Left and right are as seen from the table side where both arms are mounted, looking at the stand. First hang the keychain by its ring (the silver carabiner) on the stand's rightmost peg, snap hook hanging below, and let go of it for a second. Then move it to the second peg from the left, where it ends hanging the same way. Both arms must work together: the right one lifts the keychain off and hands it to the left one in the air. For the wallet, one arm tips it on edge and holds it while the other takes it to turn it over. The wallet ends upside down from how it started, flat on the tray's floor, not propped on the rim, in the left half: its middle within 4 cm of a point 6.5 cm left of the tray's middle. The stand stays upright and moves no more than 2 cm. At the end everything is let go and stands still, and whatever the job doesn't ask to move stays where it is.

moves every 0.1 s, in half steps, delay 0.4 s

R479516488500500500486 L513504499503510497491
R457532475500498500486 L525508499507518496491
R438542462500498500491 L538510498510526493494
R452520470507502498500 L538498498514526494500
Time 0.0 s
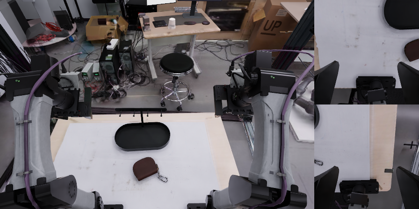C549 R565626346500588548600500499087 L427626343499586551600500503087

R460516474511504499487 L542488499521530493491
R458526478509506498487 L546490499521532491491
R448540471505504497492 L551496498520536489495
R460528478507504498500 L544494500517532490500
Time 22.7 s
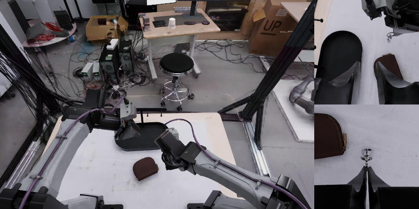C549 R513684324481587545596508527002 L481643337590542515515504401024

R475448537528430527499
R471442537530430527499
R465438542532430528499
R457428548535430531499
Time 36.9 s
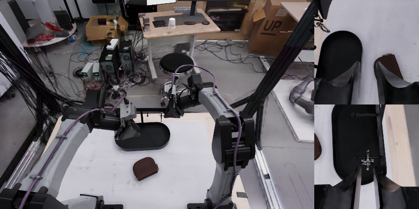C549 R504661373412547502504503600019 L481643337590542515515504401024

hold
hold
hold
R499492502
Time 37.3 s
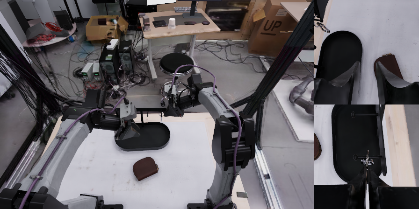C549 R504662373412548502504503600002 L481643337590542515515504401024

R499482502
R498482499
R499482496
R498488491
R499488489
R499488489
R501488490
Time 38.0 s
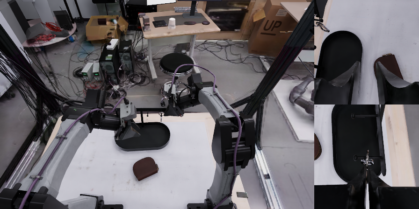C549 R504661373412548502504503600002 L481643337590542515515504401024

R501488490
R500492492
R502492492
R502492492
R500494492
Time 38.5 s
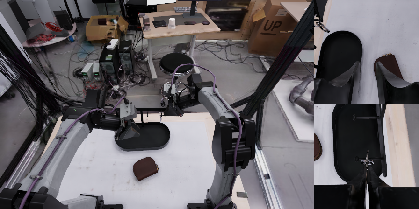C549 R504660373412548502504503600002 L481643337590542515515504401024

R502496492
R502500494
hold
hold
hold
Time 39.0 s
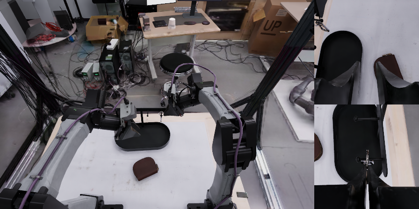C549 R504659373412548503504502600002 L481643337590542515515504401024

hold
hold
R501502498
R502502494
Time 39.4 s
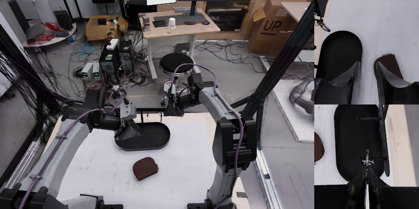C549 R504659372412548502504503600002 L481643337590542515515504401024

R502502492
R500498492
R500494494
R500492494506500502499
R500492494506500502499
R499492496506500502499
R497494497506500502499
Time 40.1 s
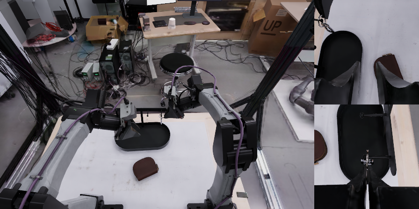C549 R504661370412548501504506600002 L481643337590542515515504401024

R497494497506500502499
R498494501506500502499
R496492507508498502499
R495492509508498500499
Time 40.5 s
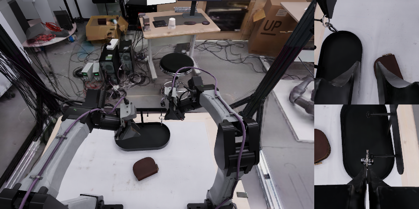C549 R505661367412548501504506600002 L481643337590542515515504401024

R495492509508498500499
R495492511508498502499
R495492509508500502499
R495492509508500502499
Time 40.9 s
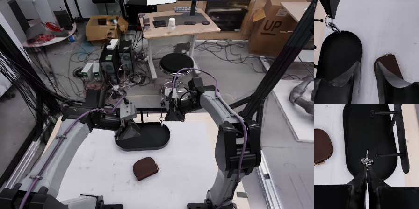C549 R505661366412548501505507600002 L481643337590542515515504401024

R496494507506500502499
R497496503
hold
hold
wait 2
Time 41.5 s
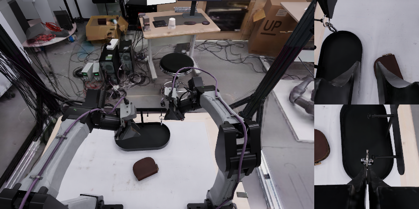C549 R504660367412548502504504600002 L481643337590542515515504401024

R500498494 L495514524495508503508
R496496491 L492530550491514504508
R497498489 L490534556489516503506
R492498469 L492528529489512501500
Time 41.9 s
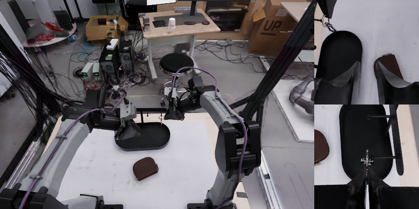C549 R504660368412548502505504600002 L481643337590542515515504401024

R491500452498498501499 L494510500494508498500
R474492437498496508499 L498492491499506498500
R463480442501494513499 L500492494
R462482458502494515499 L500494494
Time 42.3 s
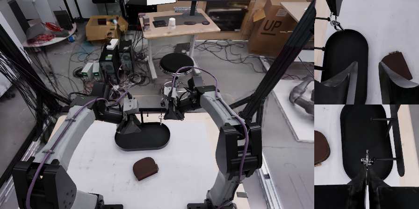C549 R504659366412547503504503600002 L481647345589544509509502400031

R465482469500494515499 L500496494495500496500
R469488477498496514499 L499498498495500496500
R473490478497496512499
R477490479499496512499
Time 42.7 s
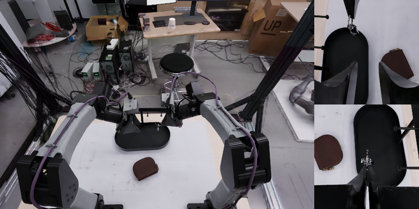C549 R500657356411545500502503600002 L481648344589545507507502400031

R480490484499496510499
R483494487500496508499
R484494489500496506499
R486496490498496506499
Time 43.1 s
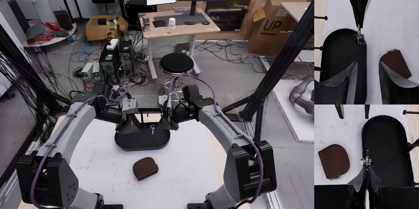C549 R495654351408539497499503600002 L481647344590544506506501400031

R488496490498498506499
R488498490498498506499
R491502493
R494502498
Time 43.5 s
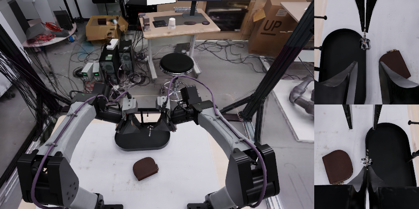C549 R492652349407536496496503600002 L481647344590544506506500400031

R498504501
R499504502
R499506502
R499504502
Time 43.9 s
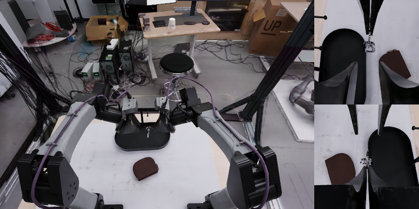C549 R491652347406534495495503600002 L481647344590544506506500400031

R499506502
R499504502
R499504502
R500504500
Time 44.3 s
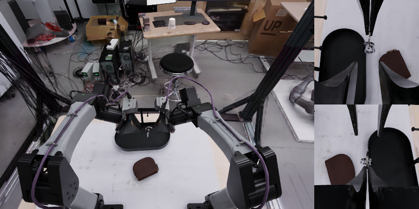C549 R491651347406534495495503600002 L481647344590544506506500400031

hold
hold
hold
hold
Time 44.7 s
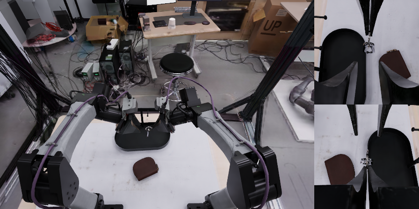C549 R491652347406533495495503600002 L481647344590544506506500400031

L510504501
L519508499
L527512501
L527516499
L526516497
L523514498
L521512500
L521510500
L517508499505498504500
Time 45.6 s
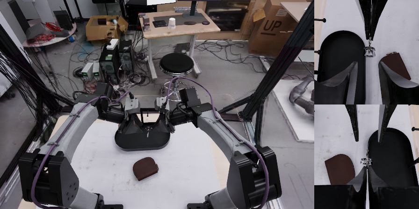C549 R491652347406533495495503600002 L483648344590543505506498400031

L511506499505498504500
L507502498505498504500
L503500497505498504500
L503500497505498504500
